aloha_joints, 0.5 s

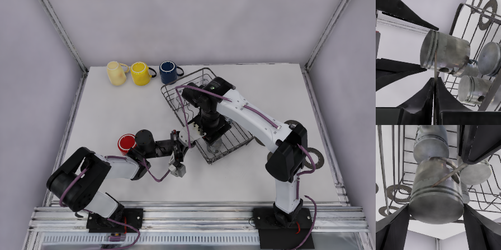R joints 46 111 112 -89 1 -86, 278 -64 191, 3 2 -100, 73 68 4, 59. L joints -35 87 22 64 47 74, 248 3 181, 13 -99 -1, -29 -3 -96, 2. Camera -156 7 954, 51 3 -86, 0 -100 -3
[-0.615, 1.514, 0.377, 1.124, 0.823, 1.283, 0.02, 0.805, 1.941, 1.956, -1.554, 0.015, -1.502, 0.68]

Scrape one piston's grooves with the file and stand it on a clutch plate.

[-0.580, 1.507, 0.375, 1.114, 0.817, 1.281, 0.00, 0.815, 1.939, 1.946, -1.578, 0.015, -1.640, 0.21]
